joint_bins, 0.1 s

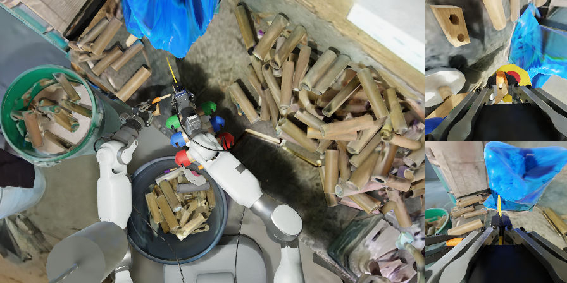R joints 6 88 -51 45 75 -5 22, 840 129 247, 89 32 -32, 34 -94 0, 4. L joints 21 -70 -17 -65 -139 0 -51, 777 217 191, 73 -38 -56, 67 25 70, 16. Camera 518 -3 1321, 8 0 -100, -2 -100 0

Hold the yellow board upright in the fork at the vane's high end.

128 128 128 128 128 128 128 0 128 128 129 127 129 127 127 0
